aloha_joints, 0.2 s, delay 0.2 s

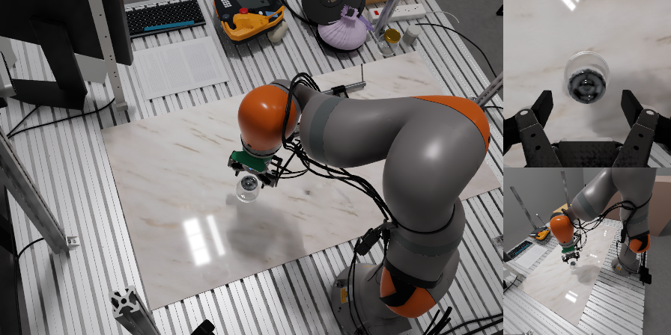R joints 30 24 1 -104 -2 52 78, 421 235 109, 1 -1 -100, -71 -71 0, 80. Camera -64 549 1348, 38 -24 -90, -33 -94 11
[0.516, 0.419, 0.013, -1.807, -0.043, 0.909, 1.358, 0.90]

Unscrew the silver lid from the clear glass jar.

[0.523, 0.442, -0.002, -1.807, -0.025, 0.890, 1.421, 0.90]
